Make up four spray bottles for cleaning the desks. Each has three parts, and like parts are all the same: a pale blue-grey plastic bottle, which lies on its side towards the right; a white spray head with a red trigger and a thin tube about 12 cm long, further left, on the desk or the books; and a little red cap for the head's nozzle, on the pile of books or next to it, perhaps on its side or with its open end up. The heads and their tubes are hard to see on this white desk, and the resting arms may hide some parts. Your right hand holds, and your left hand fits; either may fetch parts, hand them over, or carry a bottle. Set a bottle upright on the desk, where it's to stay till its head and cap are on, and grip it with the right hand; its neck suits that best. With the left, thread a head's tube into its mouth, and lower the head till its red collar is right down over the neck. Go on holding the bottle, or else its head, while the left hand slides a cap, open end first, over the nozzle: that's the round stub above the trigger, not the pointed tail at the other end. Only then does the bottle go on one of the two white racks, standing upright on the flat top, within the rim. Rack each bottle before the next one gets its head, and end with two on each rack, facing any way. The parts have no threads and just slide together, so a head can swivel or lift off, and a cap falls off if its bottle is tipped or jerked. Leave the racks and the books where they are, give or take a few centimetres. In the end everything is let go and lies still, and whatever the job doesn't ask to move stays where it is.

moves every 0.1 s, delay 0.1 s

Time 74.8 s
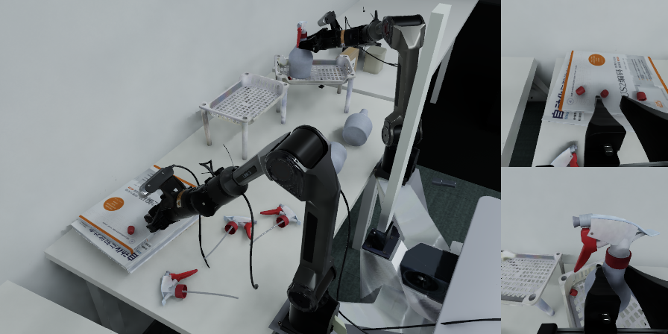C538 R545648616415530543544499590035 L445679435432562539551501586034

hold
R500496500 L496504504500500500494
R499493500 L493508507500501500494
R499484500 L488517511
R499475500 L486524514
R498464495 L488522512
R496456489502499501490 L492518509
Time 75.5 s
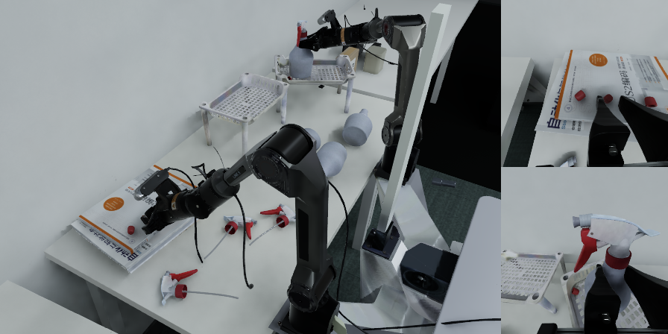C538 R545647616415532542544500590035 L441683437432562539551501586028

R491454474503498502490 L496511506
R487457461503497502490 L498507504
R482464446503495502490 L500505503
R480472438502493502490 L500504503
R477480431502490502490 L500504503500501500494
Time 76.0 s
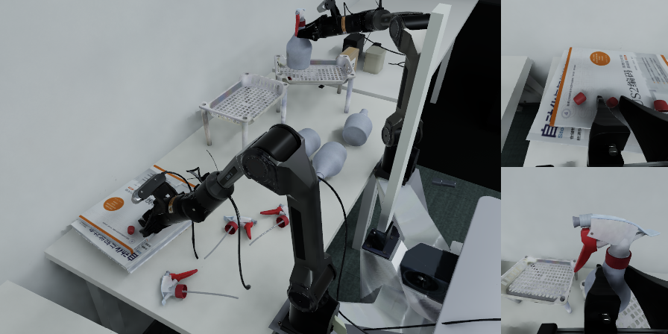C538 R540632598412531537539499592035 L440686438432562539550501586028

R476485427502488502490 L501505503500501500494
R475491423502485502490 L501504502500500500488
R475496422501482502490 L501502502500501500488
R476501420501478502490 L501502501500500499490
R477504418501475502490 L501502500500500499491
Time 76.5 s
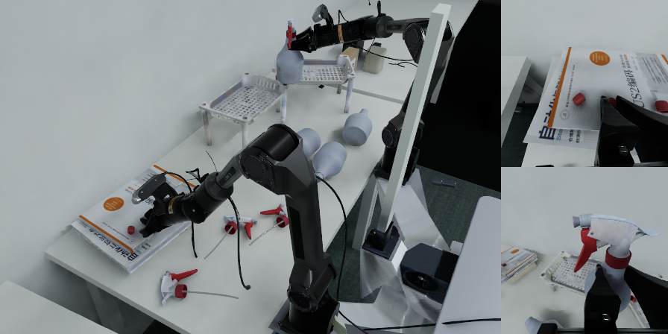C538 R531631569407531519520499598035 L439687439432561540551501586015

R479507418502472502490 L501501500500500499495
R481508419502471502490 L501501500499500500495
R484510422502470502490 L501501500500500499495
R485510426501470502490 L501501500499500500504
R485512431501471503490
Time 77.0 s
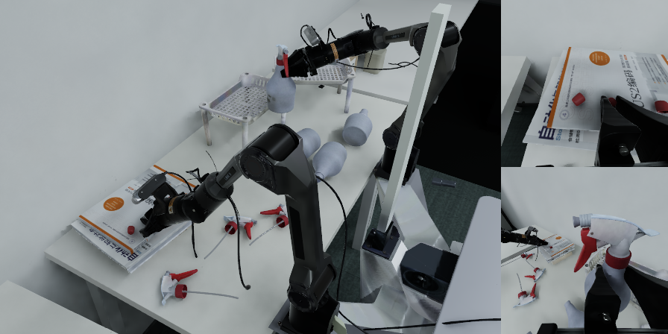C538 R523638536407532482481499598035 L439687439432561540551501586015

R484515436500472502490
R481519441500473502490
R478520445499475503490
R473522449499477503490
R469522452499478504490
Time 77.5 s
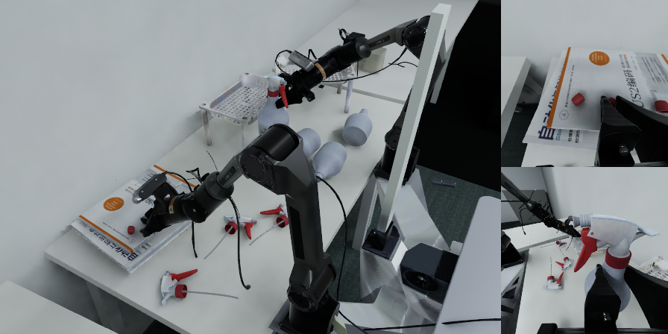C538 R516649509422534448444500583035 L439687439432561539551501586015

R466523457499481504490
R464525460499484504490
R465527466499488504490
R465528471499491504490
R470527479499494504490
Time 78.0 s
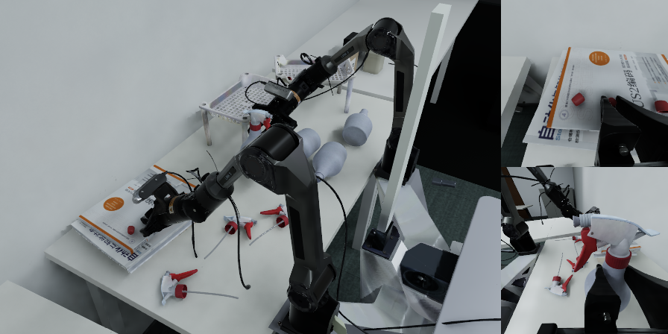C538 R504663491438533429425500566035 L439687439431561539551501586015

R474525485499497504490
R481520492499499504490
R486517497499500503490
R490513500499501503490
R492509501499501503490
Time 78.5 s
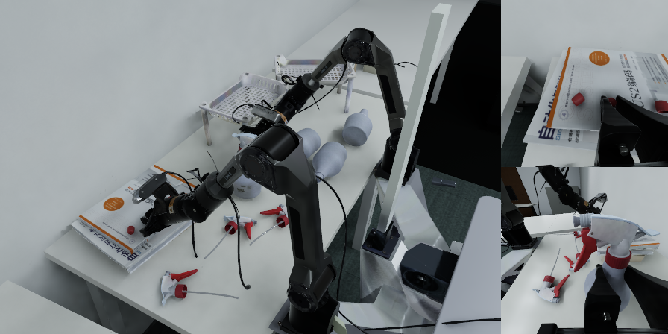C538 R498677485442533426421501562035 L439687439431561539551501586015

R493505501499501504490
R494506501
R495505502
R496505502
R496505502
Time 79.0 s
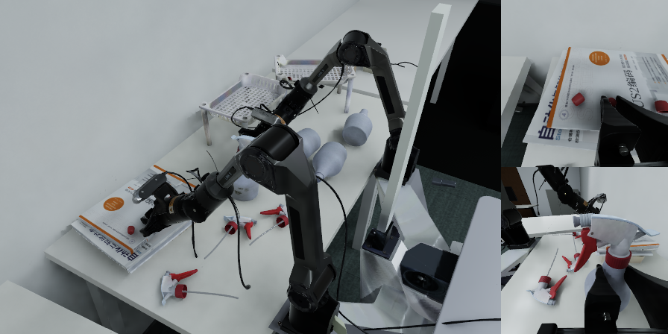C538 R497677485441530426422498562035 L439687439431561539551501586015

R496505502
R496505502
R496505502
R497504502
R498504502
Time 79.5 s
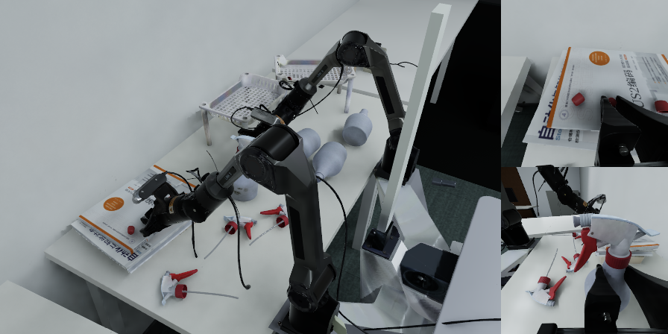C538 R497677485440530425422499562035 L439687439432561539551501586015

R498504502
R499504501
R499504501 L501494501
R499504501 L501487501500501499500
R499504501501499499490 L509479506494507500500
R499504501501497499490 L516471511490513501500
R500504501501497499490 L526471519483522504500
R501503500501496499490 L533475523478529506500
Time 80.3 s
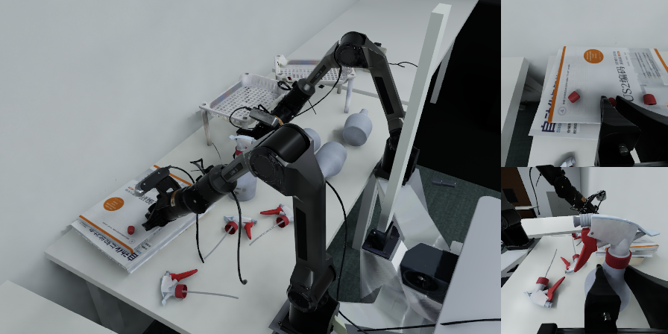C538 R496678485441529425421498561035 L444683440437567539557506582015

R502503500501496499490 L538479524475533508500
R503503500500496498490 L540481523475535508500
R503503501500496498490 L541480522476536508500
R504504501500497498490 L542480521478536508500
R504504501500498498490 L543479520480536509500
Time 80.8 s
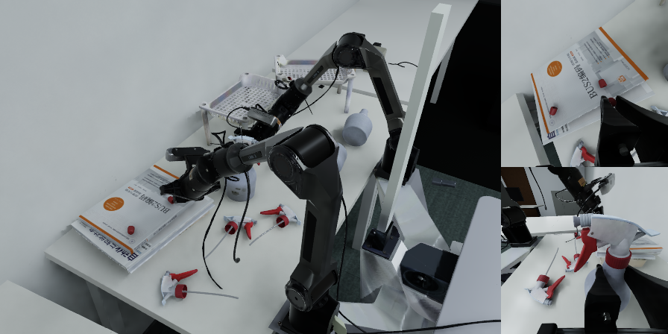C538 R495678485444529422418497558035 L461678449452578539586533538015

R504504501 L544479519481537509500
R504503501 L544479518482538509500
R504503500 L544478517483538510500
R503503500 L544478517485539510500
R502503500 L544477517487539510500
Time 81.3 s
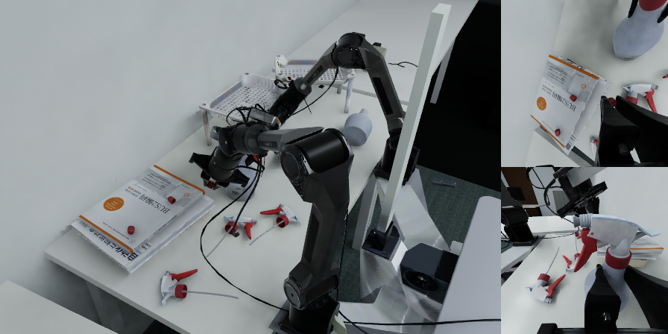C538 R496678485445529422418497557035 L480673456467586538588543478015

R502503500 L544477516489540511500
R502502500 L544477516490541511500
R501502500 L543476517492541512500
R501502499 L542476517493540512500
R501502499 L540476519495540514500
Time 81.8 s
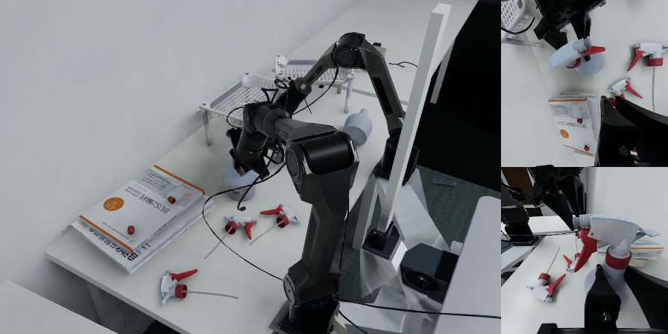C538 R496678485445529422418497557035 L498667462478590538553544427015

R501502499 L537477519496540515500
R501502499 L532478521498539517500
R501502499 L528479522499539519500
R501502499 L517484523499533517500
R501502499 L508488522499527514500
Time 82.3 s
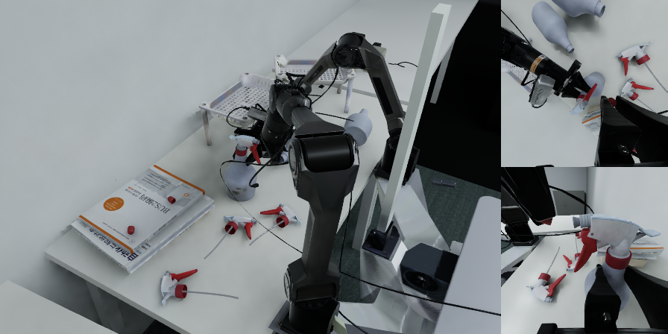C538 R496678485445529422418497557035 L513659470484589544497544410015

R501502499 L497492518499516508500
R501502499 L491495514499508502500
R501502499 L492496509
R501502499 L494497506
R501502499 L497496503
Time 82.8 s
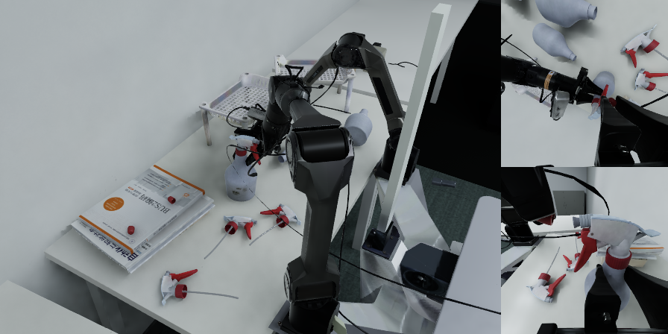C538 R496678485445529422418497557035 L513658476486589544476540412015

R501502499 L497496503
R501502499 L497496502
R501502499 L497496502
R501502499 L498496502
R501502499 L499497502
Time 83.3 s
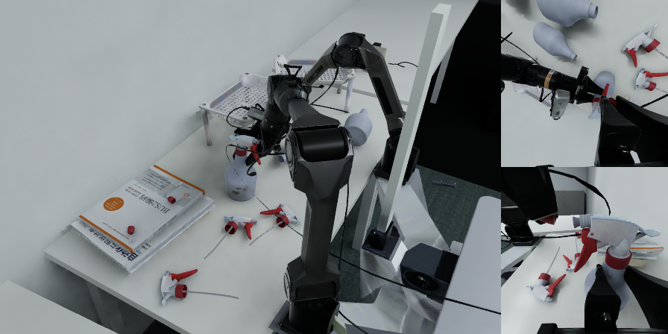C538 R496678485445529422418497557035 L512657476486589544476540412015

R501502499 L499498501
R501502499
R501502499
R501502499
R501502499
R501502499 L500502503501499502500
R501502499 L499504505502499503500
R501502499 L497504505502499503500
R501502499 L497504505
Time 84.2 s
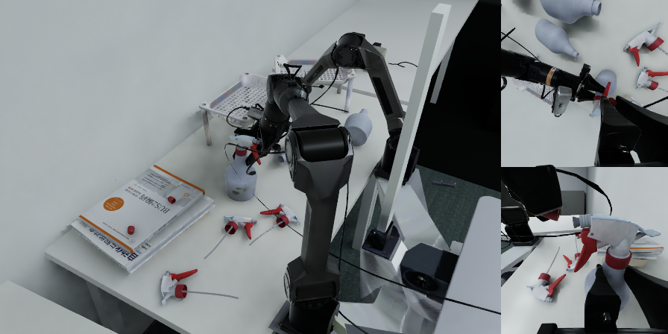C538 R496678485445529422418497557035 L512657477485588546477542412015

R501502499 L498504503
R501502499 L498503503
R501502499 L496501504
R501502499 L495501504
R501502499 L494499505
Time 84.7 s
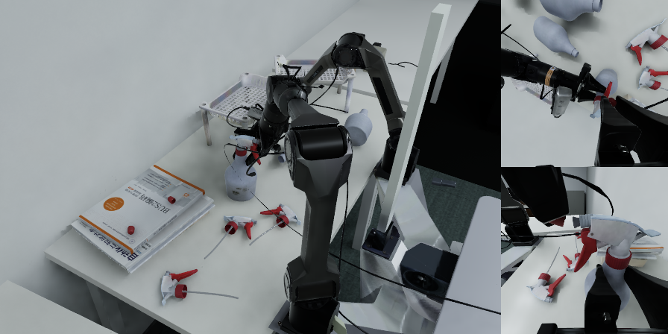C538 R496678485445529422418497557035 L511658478484588545477541412015

R501502499 L493499505
R501502499 L494499505
R501502499 L495500504
R501502499 L496501504501501502500
R501502499 L497503504502502504500
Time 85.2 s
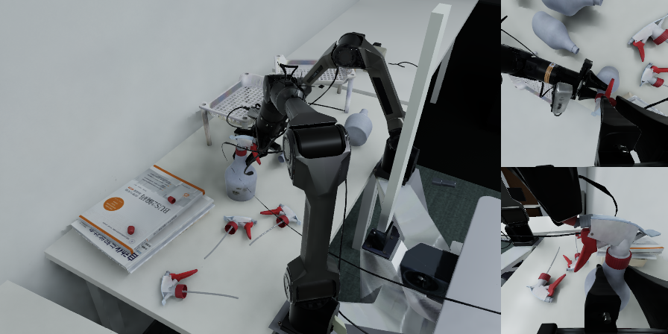C538 R496678485445529422418498557035 L509658479483588545477541412015

R501502499 L497503504504503508500
R501502499 L497505503504504511500
R501502499 L497504502506504514500
R501502499 L498502501508505516500
R501502499 L496501501509505517500
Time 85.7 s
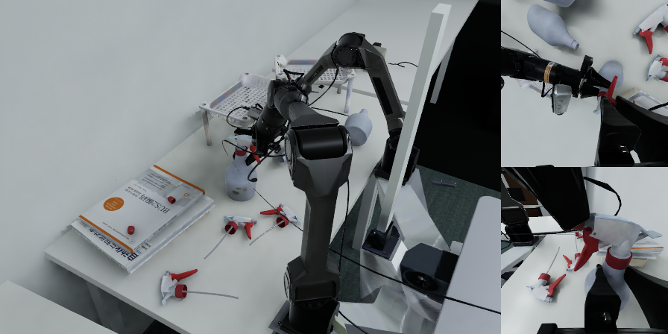C538 R496678485445529422418498557035 L507659480474582552467543416015

R501502499 L495500502509505517500
R501502499 L495499502508505515500
R501502499 L495499503507505514500
R501502499 L498499502504503509500
R501502499 L500499501502502505500
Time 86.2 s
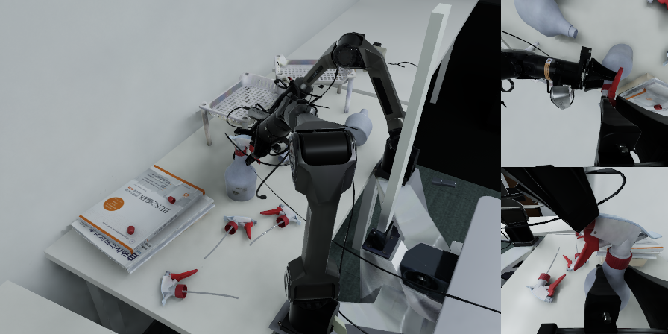C538 R496678485445529422418498557035 L505659481463570560454543422015

R501502498
R501502498
R501502498
R501502498
R501502498
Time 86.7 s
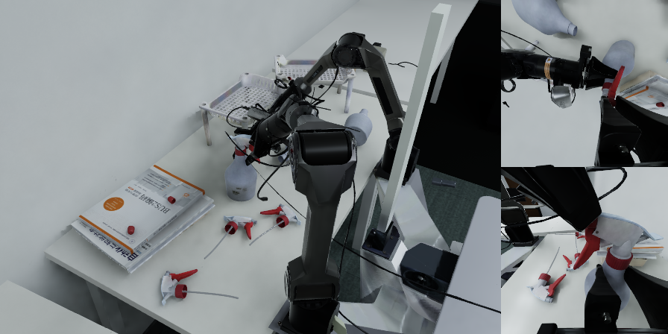C538 R496678485445529422418498557035 L505659482461569561453542423015

R501502498
R501502498
R501502498
R501502498 L501501499501500502500
R501502499 L501501499502500504500
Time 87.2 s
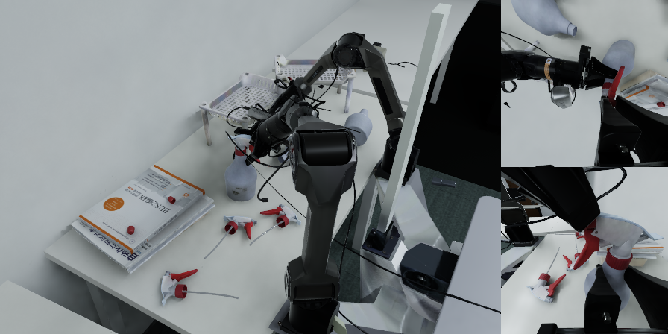C538 R496678485445529422418498557035 L505659481461568562452542423015

R501502498 L502501499504500505500
R501502498 L501501499504500505500
R501502498 L501500500503500504514
R501502498 L500500500501500502513
R501502498 L500499501501500501507
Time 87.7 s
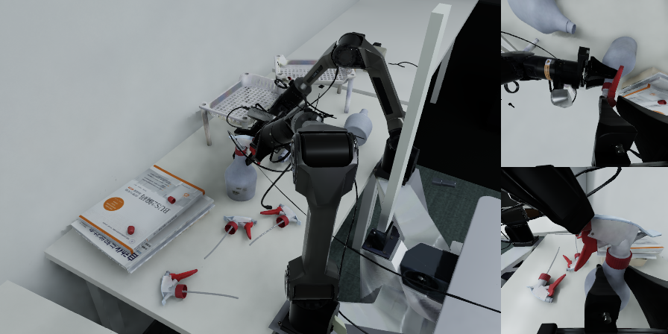C538 R496678485445529422418498557035 L505659481457563564449542425024

R501502498
R501502498
R501502498
R501502498 L500497498
R501502498 L500494497
